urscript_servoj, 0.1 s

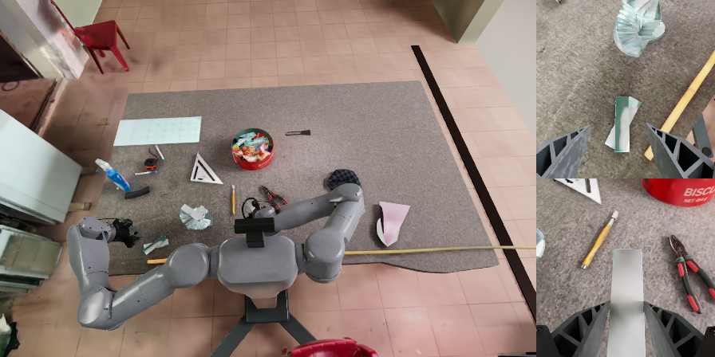R joints -25 -56 -16 -129 109 6 -75, 306 20 145, 52 22 -83, 40 -92 1, 30. L joints 161 -28 -153 -87 -18 4 -76, 213 534 181, 28 -32 -90, -77 -63 -1, 50. Camera -194 -40 1360, 49 0 -87, -5 -100 -2
servoj([-0.4296, -0.9746, -0.2740, -2.2515, 1.9099, 0.1023, -1.3173]) # right
rq_move(162) # right
servoj([2.8058, -0.4944, -2.6654, -1.5099, -0.3194, 0.0764, -1.3215]) # left
rq_move(101) # left

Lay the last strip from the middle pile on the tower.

servoj([-0.3826, -1.2111, -0.2103, -2.1397, 2.0232, 0.1261, -1.3660]) # right
rq_move(255) # right
servoj([2.8058, -0.4884, -2.6509, -1.5087, -0.3186, 0.0789, -1.3115]) # left
